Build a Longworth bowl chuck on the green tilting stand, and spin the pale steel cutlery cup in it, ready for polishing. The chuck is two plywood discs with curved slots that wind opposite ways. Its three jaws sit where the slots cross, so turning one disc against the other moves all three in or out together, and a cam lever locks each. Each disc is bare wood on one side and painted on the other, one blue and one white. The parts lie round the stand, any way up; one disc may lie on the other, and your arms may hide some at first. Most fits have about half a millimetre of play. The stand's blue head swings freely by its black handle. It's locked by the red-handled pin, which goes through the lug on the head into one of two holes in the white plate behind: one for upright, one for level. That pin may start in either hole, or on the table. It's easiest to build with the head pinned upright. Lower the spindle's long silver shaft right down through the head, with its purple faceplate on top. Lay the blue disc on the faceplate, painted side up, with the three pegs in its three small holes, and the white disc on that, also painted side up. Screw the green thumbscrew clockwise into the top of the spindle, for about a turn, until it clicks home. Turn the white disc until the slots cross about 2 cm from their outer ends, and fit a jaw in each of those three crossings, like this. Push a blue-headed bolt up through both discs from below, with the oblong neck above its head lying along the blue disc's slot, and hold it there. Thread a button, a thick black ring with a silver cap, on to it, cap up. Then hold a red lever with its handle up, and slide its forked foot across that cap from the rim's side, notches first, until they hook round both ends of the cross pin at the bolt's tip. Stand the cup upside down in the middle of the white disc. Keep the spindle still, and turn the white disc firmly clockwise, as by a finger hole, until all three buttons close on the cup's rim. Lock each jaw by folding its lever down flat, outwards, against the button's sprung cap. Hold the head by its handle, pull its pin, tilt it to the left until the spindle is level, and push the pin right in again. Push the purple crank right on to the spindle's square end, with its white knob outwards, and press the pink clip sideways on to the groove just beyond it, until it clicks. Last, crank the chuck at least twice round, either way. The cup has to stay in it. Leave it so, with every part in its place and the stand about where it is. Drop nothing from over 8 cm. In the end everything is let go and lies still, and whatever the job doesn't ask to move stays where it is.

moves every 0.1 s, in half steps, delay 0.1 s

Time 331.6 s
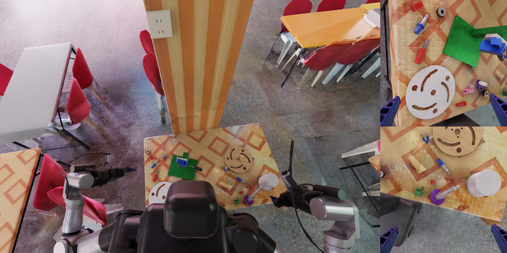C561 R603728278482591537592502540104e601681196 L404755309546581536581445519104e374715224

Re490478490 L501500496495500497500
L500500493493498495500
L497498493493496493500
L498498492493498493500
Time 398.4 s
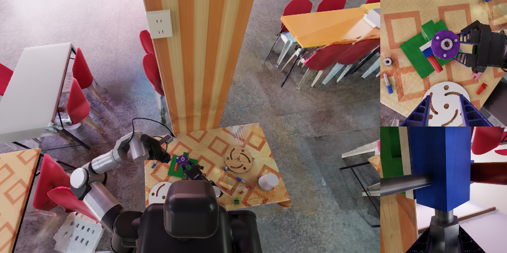C561 R479778335439517578421499439027e556752224 L464735325536592516571484432035e386687287

R502508501
R502508501
R502508501
R502508501
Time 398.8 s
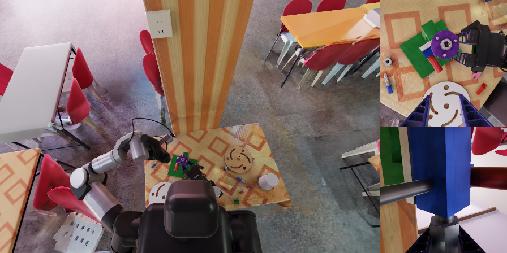C561 R479780335439517578421499439027e554752224 L464735325536592516571484432035e386687287

R502506501
R502506501e507500505
R502508501e507500505
R500510500
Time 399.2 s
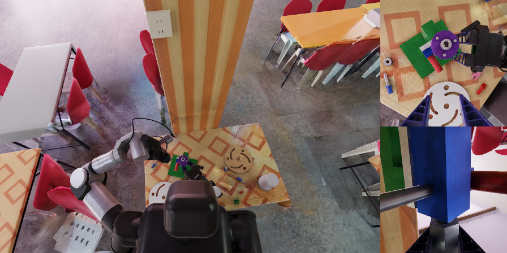C561 R479781335440517578421499439027e553752224 L464735325536592516571484432035e386687287

R502508501
R502508501
R502506501
R502504501
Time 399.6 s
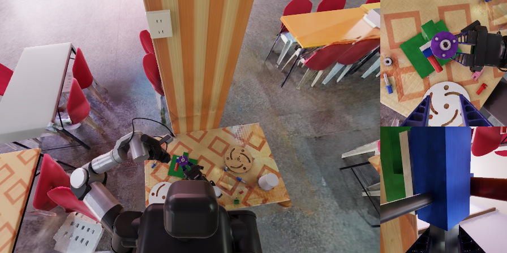C561 R479782335439517578421499439027e553753224 L464735325536592516571484432035e386687287

hold
hold
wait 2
R502502501
R502502501500500500516
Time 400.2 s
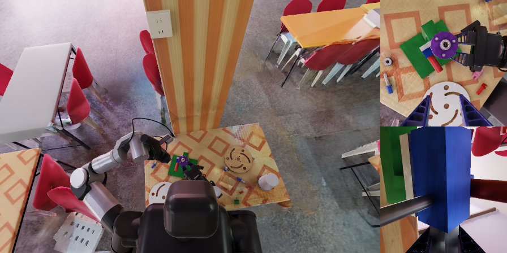C561 R479782335439517578421499439027e552753224 L464735325536592516571484432035e386687287

R502502501500500500516
R500500500500502500512
hold
R503504499
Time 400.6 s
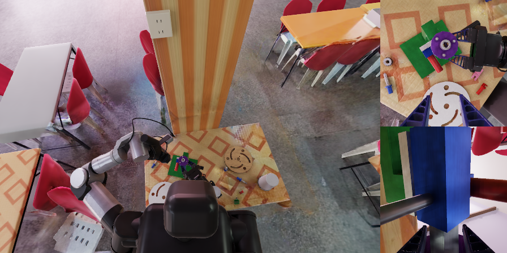C561 R479782335440517578421498439041e552753223 L464735325536592516571484432035e386687287

R503504499
R503504499
R510502490
R518498481
R520498478e530492484
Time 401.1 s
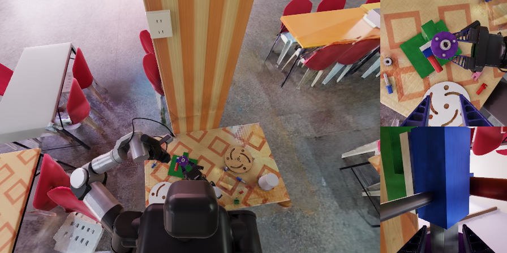C561 R481782334440517578420499439041e553752222 L464735325536592516571484432035e386687287

R518496478e529492486
R516498477
R516496477500498500500
R515496481
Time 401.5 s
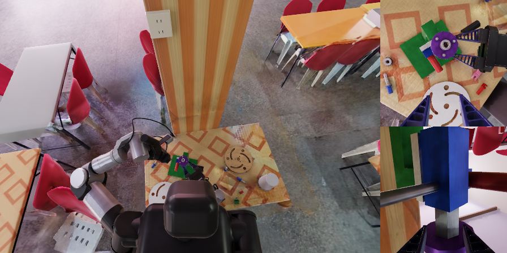C561 R484781329440517578421499439041e558750219 L464735325536592516571484432035e386687287

R521494488499498497500
R524492490501496496500
R522490489502496494500
R522490489501496496500
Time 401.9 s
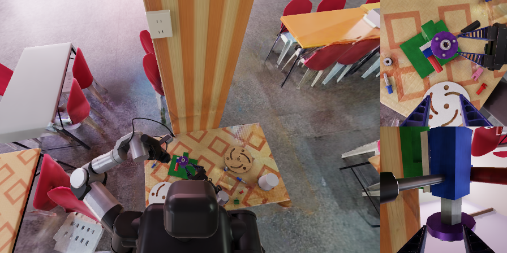C561 R490778327438518577422502437041e565748217 L464735325536592516571484432035e386687287

R524490487499496494500
R521492490
R520492492502496494486
R525494495501494491486
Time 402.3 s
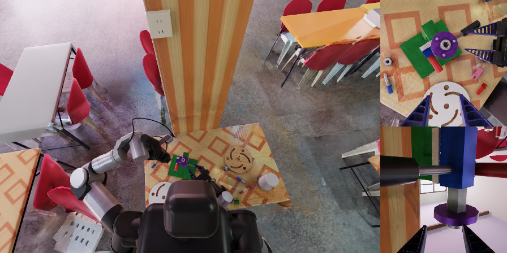C561 R495777325437521575424506435031e574745218 L464735325536592516571484432035e386687287

R528494498501494491493
R526490498501494491500
R526492498501494491500
R526490498502492490500
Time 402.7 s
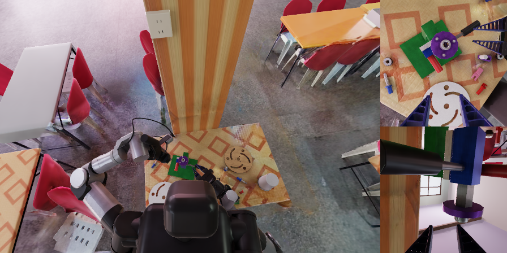C561 R500775325436524573427511432028e582741220 L464735325536592516571484432035e386687287

R516494499502496494500
R514496500500496493500
R523498499500494490500
R527496499502492490500
